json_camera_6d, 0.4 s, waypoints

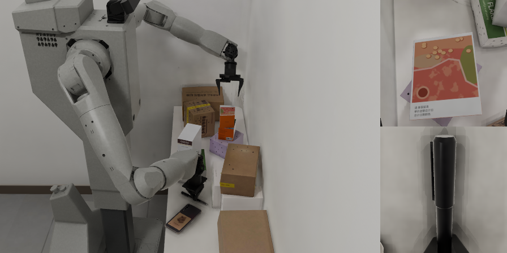R 22 318 2030, 2 84 53, 56 -45 69, 10. L 190 -161 2227, -7 99 -10, -99 -6 9, 89. Camera 1421, 0 -83 -56
{"right": {"position": [0.022, 0.318, 2.030], "rotation": [-0.829, -0.284, 0.481, 0.558, -0.453, 0.695], "gripper": 0.010}, "left": {"position": [0.190, -0.161, 2.227], "rotation": [-0.083, -0.107, -0.991, -0.994, -0.058, 0.090], "gripper": 0.089}}

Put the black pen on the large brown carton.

{"right": {"position": [0.022, 0.299, 2.023], "rotation": [-0.830, -0.288, 0.478, 0.558, -0.460, 0.691], "gripper": 0.004}, "left": {"position": [0.190, -0.161, 2.227], "rotation": [-0.083, -0.107, -0.991, -0.994, -0.058, 0.090], "gripper": 0.090}}
